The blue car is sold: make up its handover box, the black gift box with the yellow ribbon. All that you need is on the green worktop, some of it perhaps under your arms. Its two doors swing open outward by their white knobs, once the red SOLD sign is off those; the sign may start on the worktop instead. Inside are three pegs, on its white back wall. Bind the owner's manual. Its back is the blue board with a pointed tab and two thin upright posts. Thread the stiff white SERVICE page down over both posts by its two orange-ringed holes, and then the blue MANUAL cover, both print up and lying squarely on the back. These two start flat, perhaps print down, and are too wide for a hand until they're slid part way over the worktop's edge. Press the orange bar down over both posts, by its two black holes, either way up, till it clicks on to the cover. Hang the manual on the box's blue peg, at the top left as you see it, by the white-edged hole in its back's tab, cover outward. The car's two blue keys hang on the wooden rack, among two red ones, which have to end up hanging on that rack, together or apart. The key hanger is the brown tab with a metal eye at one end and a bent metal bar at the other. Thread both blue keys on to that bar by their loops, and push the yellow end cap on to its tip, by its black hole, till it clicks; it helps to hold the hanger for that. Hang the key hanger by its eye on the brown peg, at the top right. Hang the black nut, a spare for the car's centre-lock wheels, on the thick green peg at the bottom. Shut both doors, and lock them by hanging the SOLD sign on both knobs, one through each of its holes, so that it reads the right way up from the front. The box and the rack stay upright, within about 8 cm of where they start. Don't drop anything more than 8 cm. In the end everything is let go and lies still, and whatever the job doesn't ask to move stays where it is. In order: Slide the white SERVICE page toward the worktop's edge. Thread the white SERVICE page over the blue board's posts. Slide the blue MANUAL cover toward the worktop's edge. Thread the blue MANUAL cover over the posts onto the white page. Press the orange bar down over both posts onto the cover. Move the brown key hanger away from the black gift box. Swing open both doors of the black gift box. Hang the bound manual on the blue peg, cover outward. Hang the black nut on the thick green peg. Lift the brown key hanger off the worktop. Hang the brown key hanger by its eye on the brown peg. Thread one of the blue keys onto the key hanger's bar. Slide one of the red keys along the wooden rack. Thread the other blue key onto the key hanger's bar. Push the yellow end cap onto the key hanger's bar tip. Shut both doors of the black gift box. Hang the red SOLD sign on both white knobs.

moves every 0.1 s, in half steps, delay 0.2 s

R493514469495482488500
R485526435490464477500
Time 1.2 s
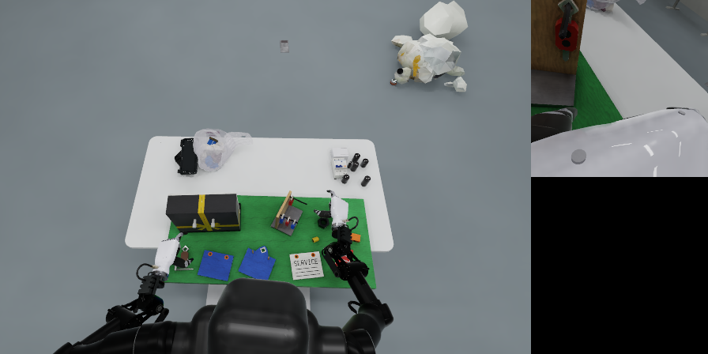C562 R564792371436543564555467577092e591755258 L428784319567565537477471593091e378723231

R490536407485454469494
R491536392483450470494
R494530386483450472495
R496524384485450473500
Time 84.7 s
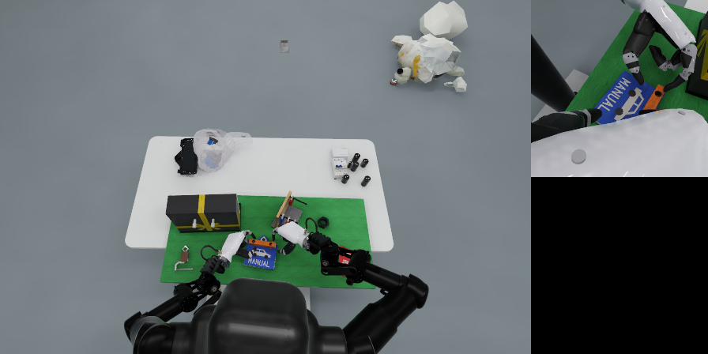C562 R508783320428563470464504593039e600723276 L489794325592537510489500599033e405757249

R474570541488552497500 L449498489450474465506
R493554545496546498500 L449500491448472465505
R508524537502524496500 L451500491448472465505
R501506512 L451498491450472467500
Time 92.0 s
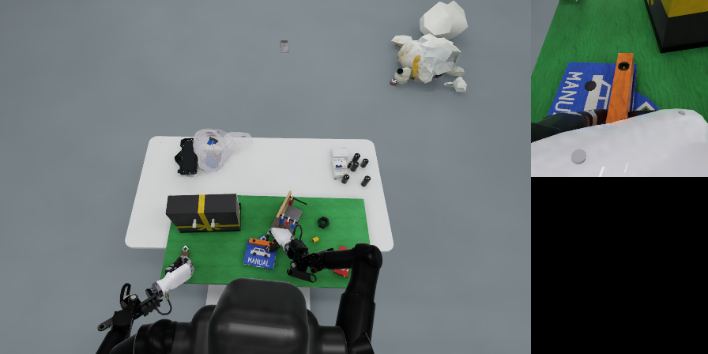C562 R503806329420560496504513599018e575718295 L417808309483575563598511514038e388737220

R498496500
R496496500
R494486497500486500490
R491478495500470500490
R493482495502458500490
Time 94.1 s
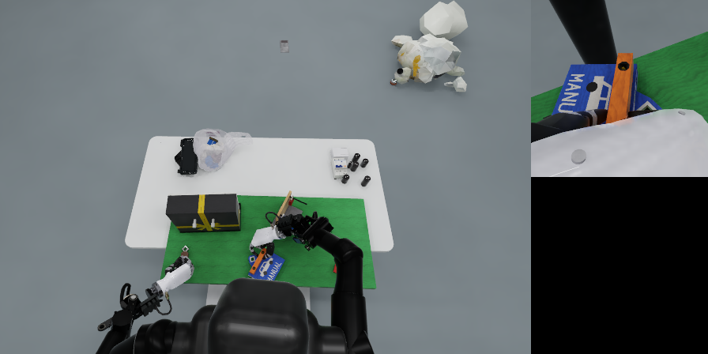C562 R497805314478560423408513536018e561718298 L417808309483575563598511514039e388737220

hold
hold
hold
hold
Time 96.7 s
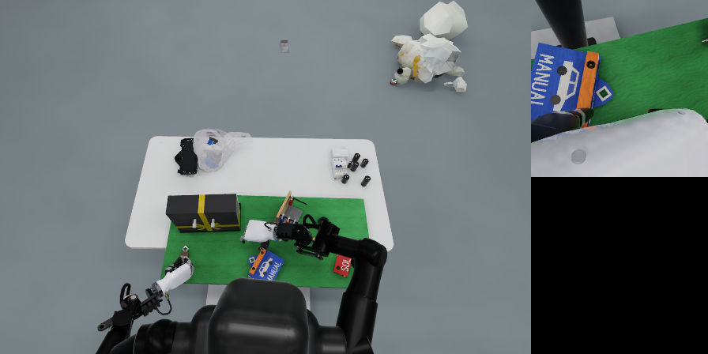C562 R488789321469586460408482535058e576711295 L417808309483575563598511514039e388737220

R488506497527510507500e528560479
R487486507531514511500e530560475
R490468519536520514500e529560471
R493452525536522516500e527558467
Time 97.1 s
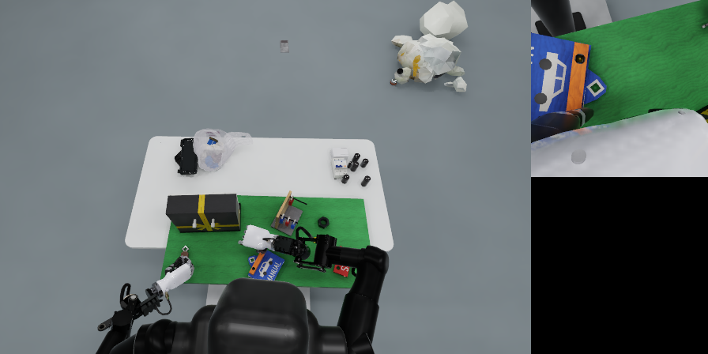C562 R486790322463591482411471536058e581721291 L417808309483575563598511514039e388737220

R501440530536524518500e525552467
R509432531534524521500e523544467
R517436524528522517500e519534470
R518448520520518514500e516524476
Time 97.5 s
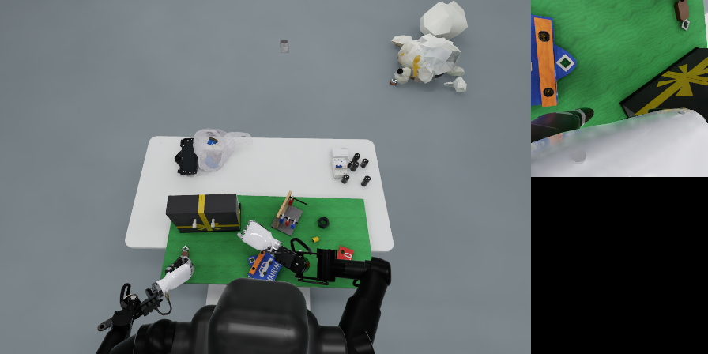C562 R486777328451586514423449539058e586731286 L417808309483575563598511514039e388737220

R511468511511510509500e508514485
R506490503504504504500e503506494
hold
hold
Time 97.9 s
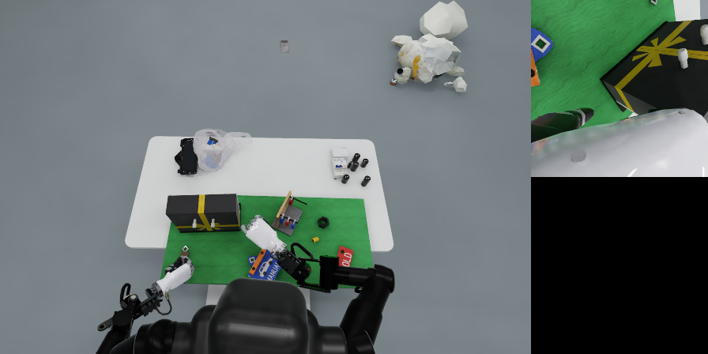C562 R488770331447580527430441539058e588735282 L417808309483575563598511514039e387737220

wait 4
Le487488511
Le487488511
L492496505
hold
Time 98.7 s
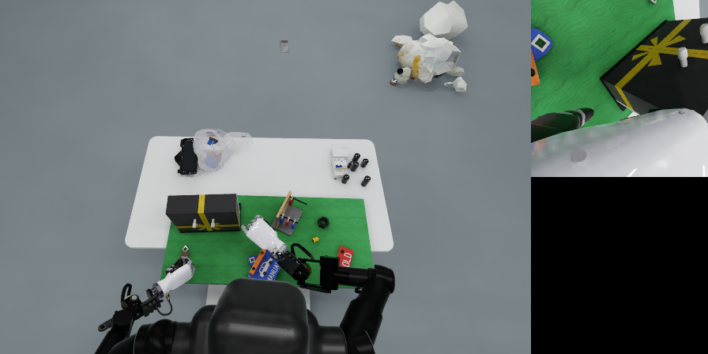C562 R488770331447580527430441539058e588735282 L417808309483575563598511513039e387736220

L504504498
L504502498
hold
hold
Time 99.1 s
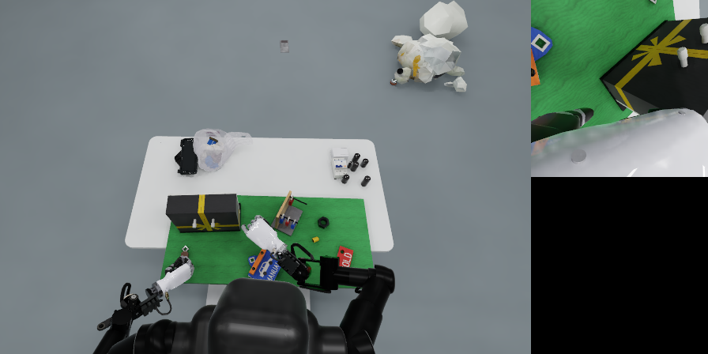C562 R488770331447580527430441539058e588735282 L417808309483575563598511513039e386735221

hold
hold
L502504518
L503510532
L504510534e490504539
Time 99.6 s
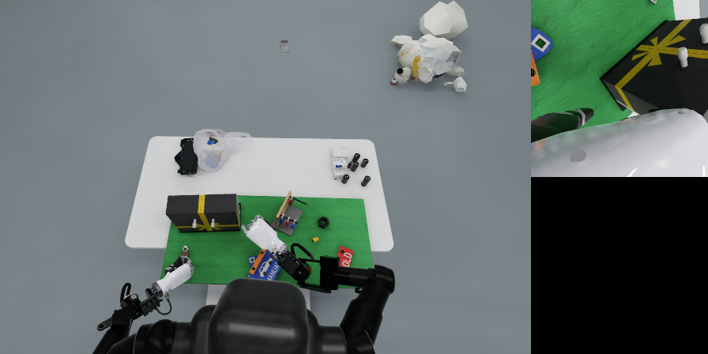C562 R488770331447580527430441539058e588735282 L417808310483575563598511513039e386736223

L502512522e488498537
L490510519
L493514513
L501514506
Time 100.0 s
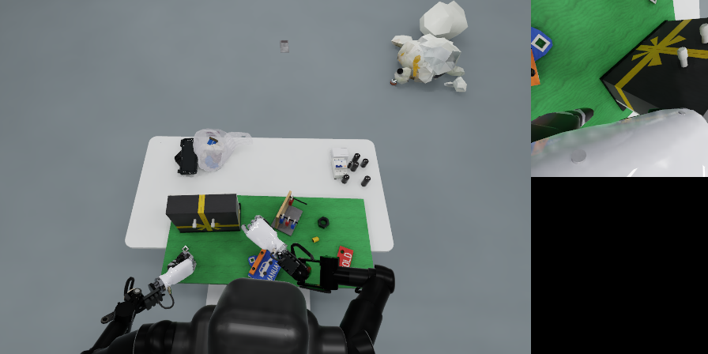C562 R488770331447580527430441539058e588735282 L417811315483575563598511514039e385737228

L503512506e492496523
L502510504e491492525
L491506509
L495508507
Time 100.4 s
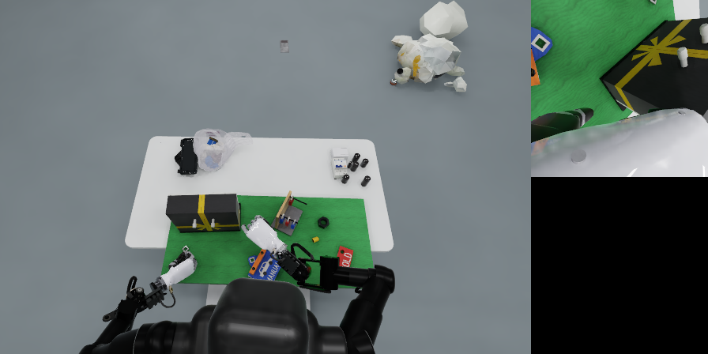C562 R488770331447580527430441539058e588735282 L418813315483576563599511513039e385738231

L500510502
L502506502500502498460
L502504500498502498460e495496511
L500502500498500500476e495494509
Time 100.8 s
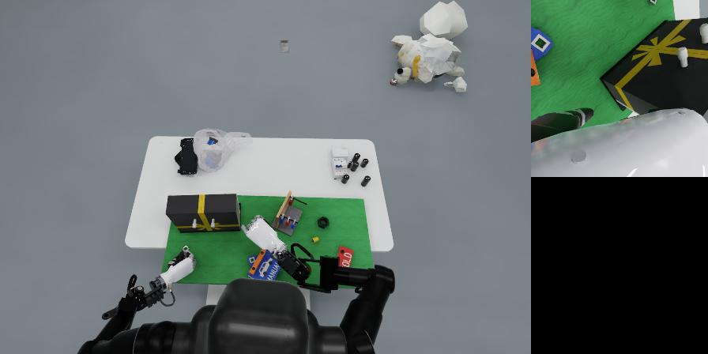C562 R488770331447580527430441539058e588735282 L417815316483575564599511513029e384738233

L498502498500500502476
L500502498500500502476
hold
hold
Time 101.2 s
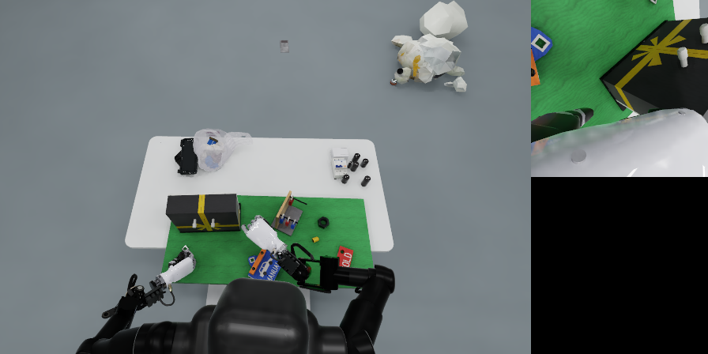C562 R488770331447580527430441539058e588735282 L417815316483575564599511513029e384737233

hold
hold
L500480498
L500460498
L496448500
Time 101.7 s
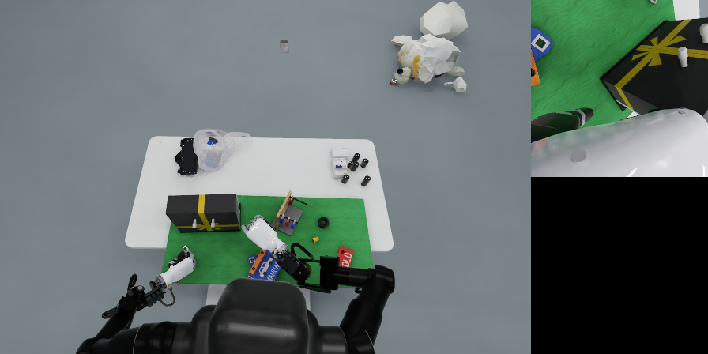C562 R488770331447580527430441539058e588735282 L417814316483576563599511513029e383736233

L496450498
L540478494498508500490
L581506489498516500490
L610508490500520498490
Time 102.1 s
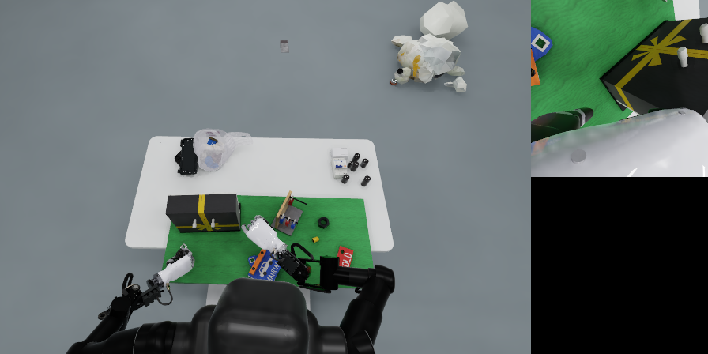C562 R488770331447580527430441539058e588735282 L419806316484576563599512511029e381732232

L614500494502518498490
L618492492502518498490
L618488492504520496490
L608484493506518495490
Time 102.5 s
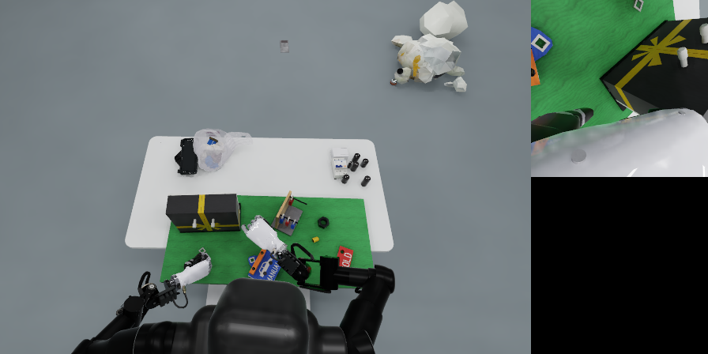C562 R488770331447580527430441539058e588735282 L441808312492577563599513498029e384737234

L598486494506516497490
L558514498504510498490
L523538506
L503538506
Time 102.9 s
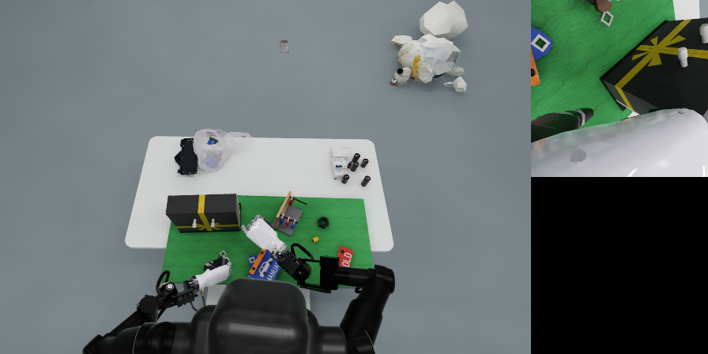C562 R488770331447580527430441539058e588735282 L459808310500576565598512486029e388743236

L504520504
L502506504500500498520
L502500502500500500520
L502498504502500500515
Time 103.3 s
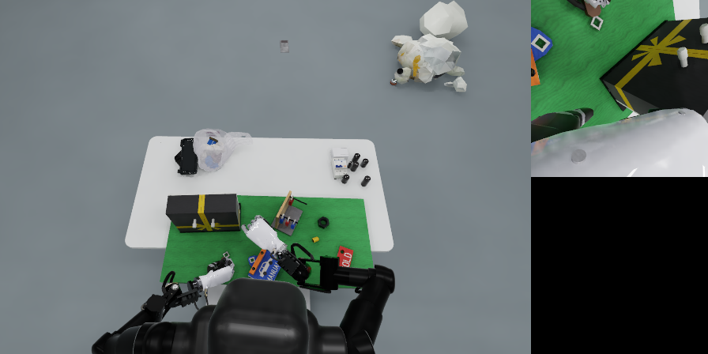C562 R488770331447580527430441539059e588735282 L459814310500576565598511487030e391747237

hold
hold
hold
hold
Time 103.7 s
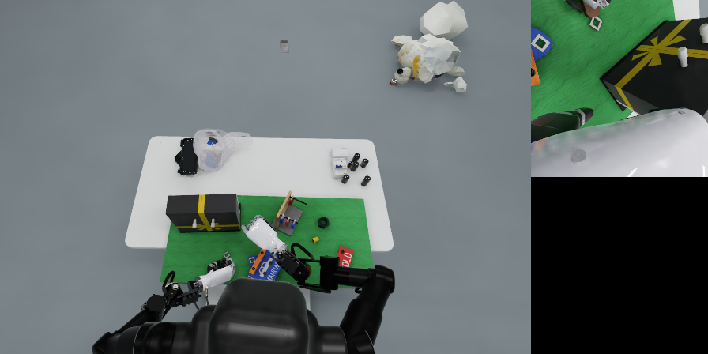C562 R488770331447580527430441539059e587736283 L459814310500576565598512487038e391747237

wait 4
R464502504 L500482496
R430506507 L499464490
R402506508 L497458488
R395506511 L495460486
R395506511 L492460503513510511505
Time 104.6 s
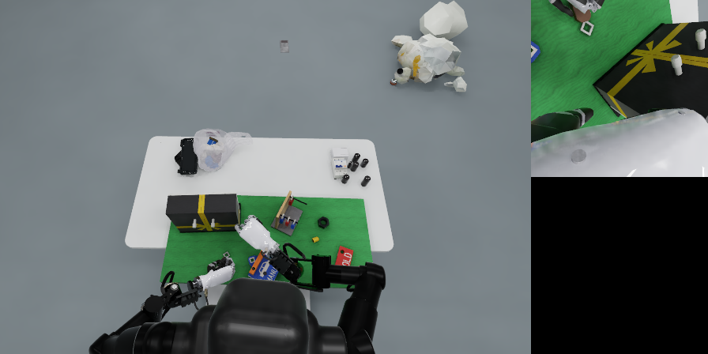C562 R477772332447581527430441540059e578739286 L460808309501575566599511487038e389744236

R399506511 L490462519528520519505
R414504509 L491456527541526522507
R428502506 L493452527545530523506
R460500502 L494452521545532529508
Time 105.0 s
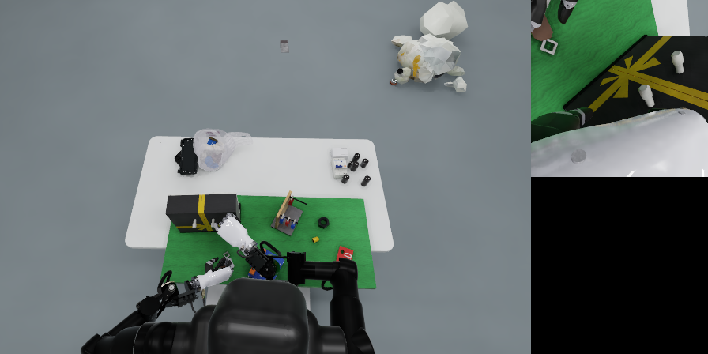C562 R458774334447580527430441540059e561743289 L459800312502562578594524478041e386740237

R484498500 L494450517548536533506
Re495486509 L495452511550538533507
Re495484509 L493456507548538533506
L494462501546538533507
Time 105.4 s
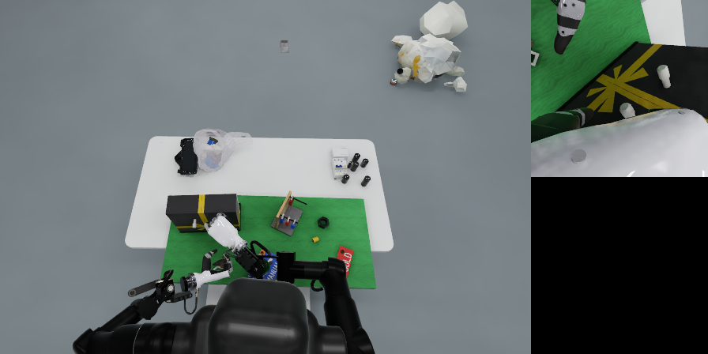C562 R453774334447580526430441540059e555743290 L459791315514534593578554469047e382735240

L492466497546538535505
L491472491546536537506
L491476489546536537505
L490480485544538538507
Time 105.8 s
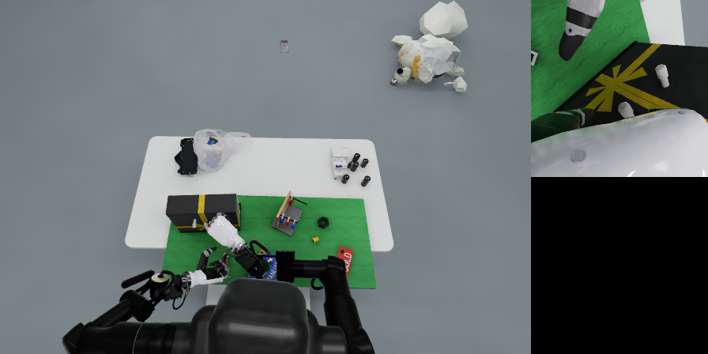C562 R453774335447580527430440539059e555742291 L458784313536508593552581473052e379727243

L488482485544538538506
L488484483544538538506
L488488481544538536505
L488490481546540535500
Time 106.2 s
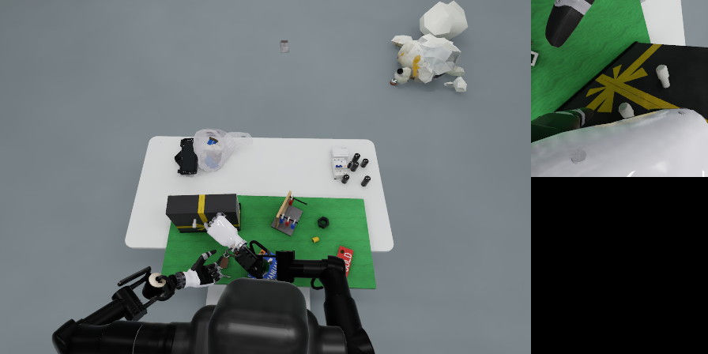C562 R453774335447580527430441539059e554742291 L456782310561493579522597492057e376720244

L490490479546540535500
L492490479544540534500
L494492479544540532500
L496494478546542531500
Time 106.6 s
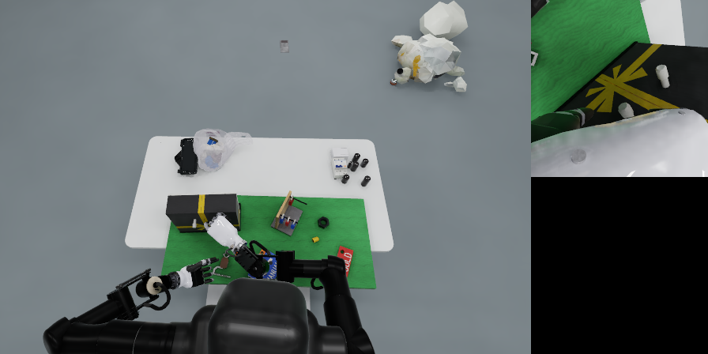C562 R453774335447580527430441539059e554741291 L455781305584489554498598522058e375714245

L497496474544542532500
L499498474543544530500
L499498476543546530500
L498502478541544530500
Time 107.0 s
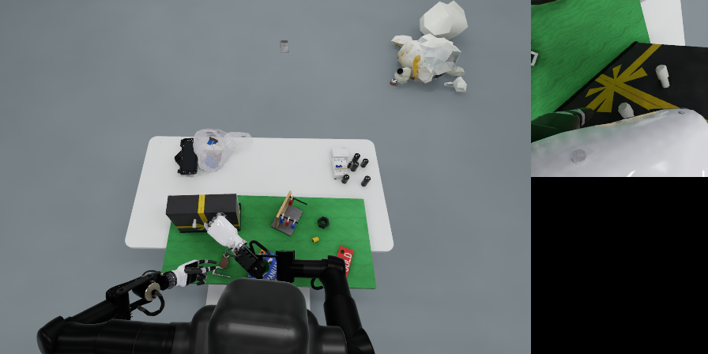C562 R453774335447580527430441539059e554741291 L454781299598498522489583555058e374709245

L496504480541544530500
L494506485541544530500
L491508491542544532500
L486510501542542534500
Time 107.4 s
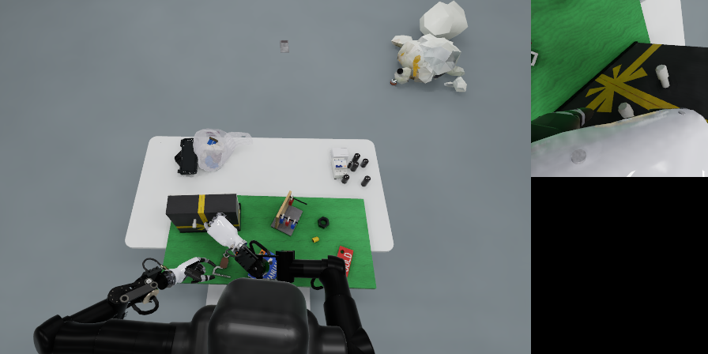C562 R453774335447580527430441539059e554741291 L453782295598520491495560580058e374707246

L481512510544538536500
L475508527544534540500
L472504539544530540500
L468492560549524541500
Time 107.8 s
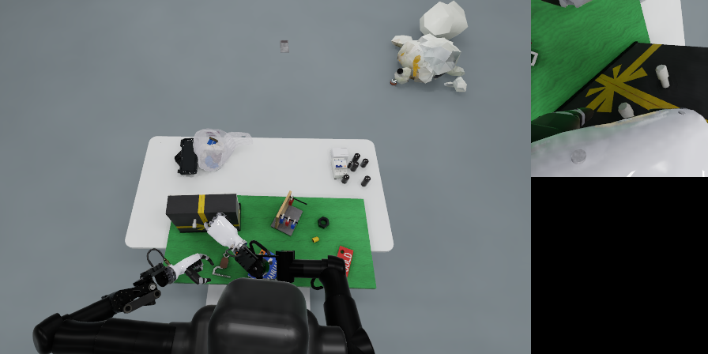C562 R453774335447580527430441539059e554741291 L449785297583551475508532594058e374706247

L465486570551520541500
L468472576550514537500
L470466578546510533500
L474460573541506530500
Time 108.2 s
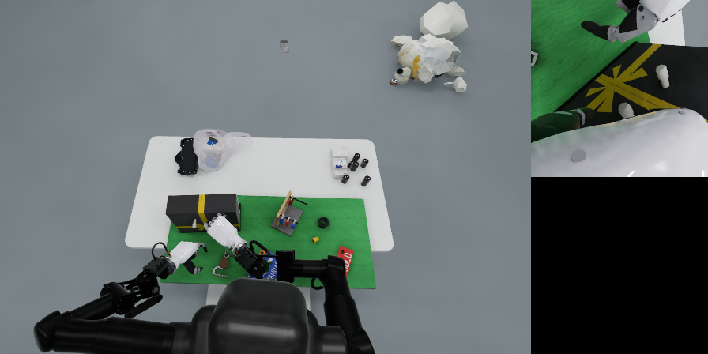C562 R453774335447580527430441539059e554741291 L441783311559580489518501598059e374706249

L477456569539502526500
L480454558534500521500
L485454552530500517500
L493474529517500508500e500512496
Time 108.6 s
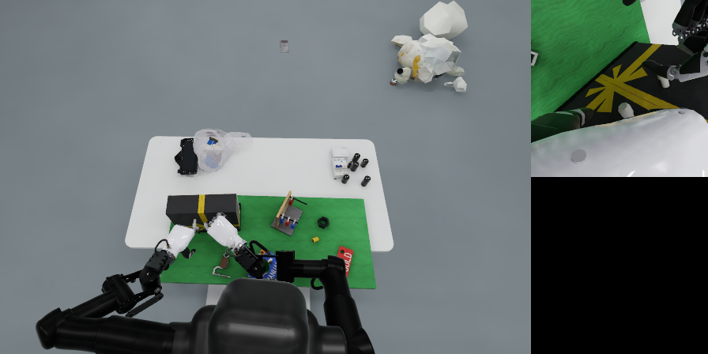C562 R453774335447580527430441539059e554741291 L435775325542590512523477595059e374707250

L501492508e499512494
L501512492
L500504496
hold
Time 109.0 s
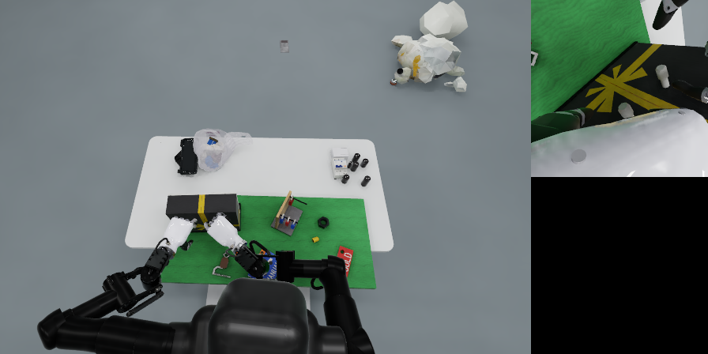C562 R453774335447580527430441539059e554742291 L434771329539590519523471593059e374708250

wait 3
R500514504 L500514504
R501526508 L501526508
R501536508 L503534510
R501536506 L503532512
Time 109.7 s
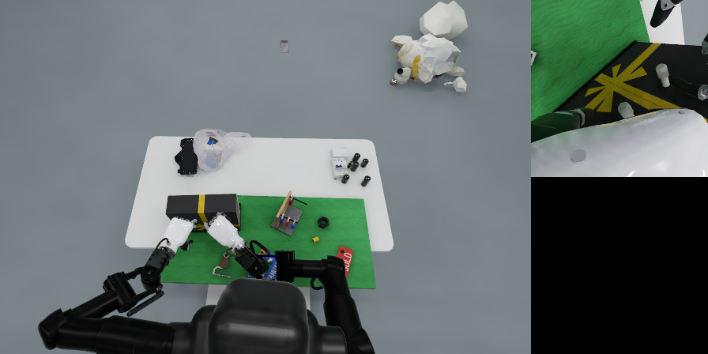C562 R453776336447580527430440539059e554742290 L434774330538591519524471593059e375710250

R503536508 L503528510
R507534509 L503524508
R522524496498500496500e513494505 L491514489
R500500500500500500500 L500500500
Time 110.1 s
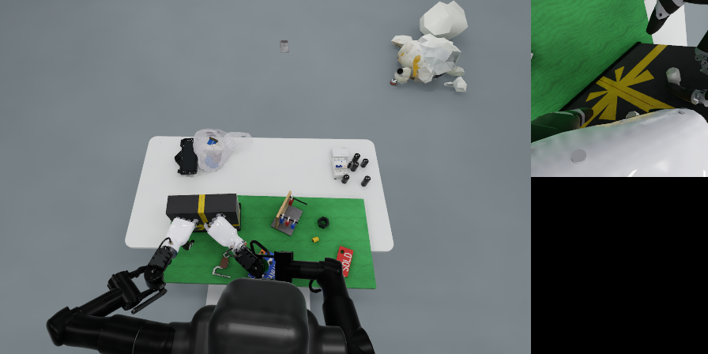C562 R452779335445579527430439538059e553743290 L434779332538591518524471593059e375714251

R500500500500500500500 L500500500
R496496496 L504496504
R504508498
R502504498
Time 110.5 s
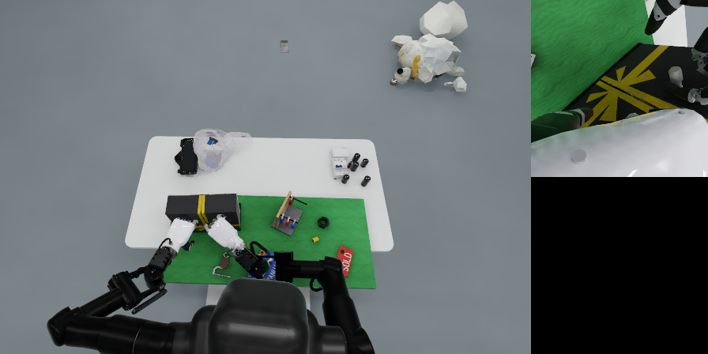C562 R453780335446580526430439538059e553742290 L433779331539590518524471593059e375714251

hold
hold
hold
hold
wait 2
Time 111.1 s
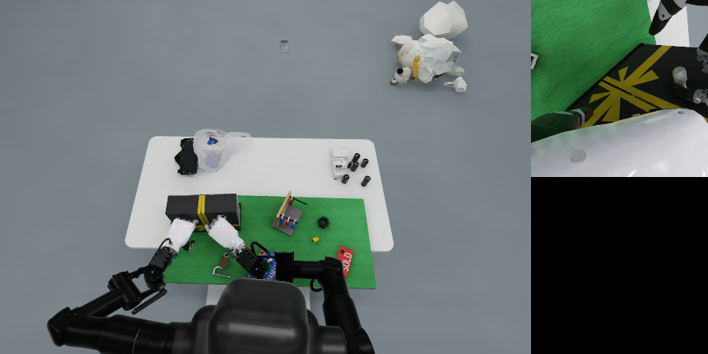C562 R453781335446580526430440538059e553743290 L434779331539590518524471593059e375714251

hold
R504504500500502500500 L498504496
R508508499500504498500 L495506490
R512512501 L482506482
R512512501500504498500 L473502475
R519506492500502498500 L460502466
R528502483500498498500 L452502463
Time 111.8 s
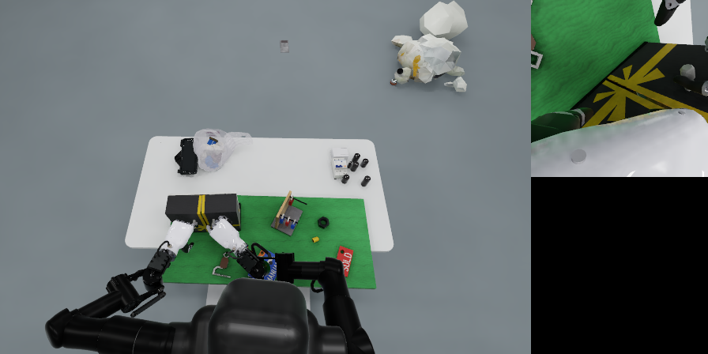C562 R454782335447580527430440540059e555743290 L432780328539590519523470593059e375711249

R542502475500492498500 L438504462
R549502473500490500500 L430504463
R560502476500490500500 L422504470498496504500
R566502477500490500500 L419504474
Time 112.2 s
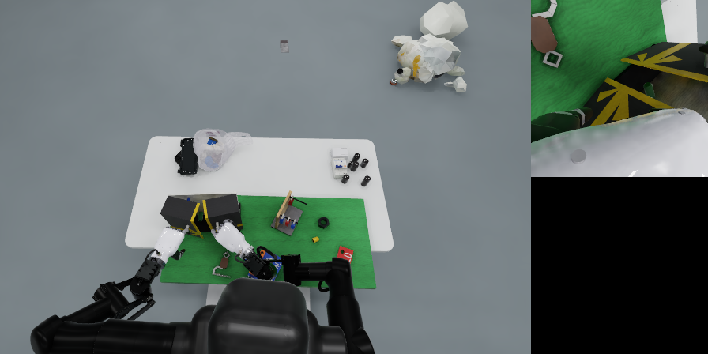C562 R462783330446581524428441536059e563742289 L422780321540589519524470592059e374703245

R573502484500490498500 L418502485
R573502488500490498500 L419502490
R574500498500490500500 L419502498
R575500504500488500500 L420500504
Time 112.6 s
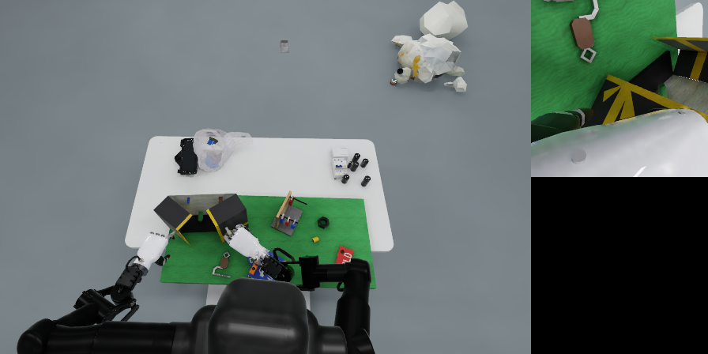C562 R475783325444581520425441530059e577738287 L408780318540590519522470593059e374695243

R576500514502490498500 L421500514
R575498520502490498500 L424500520
R573498526502490500500 L431498531e497524490
R574500536502492498500 L435498535e495534490
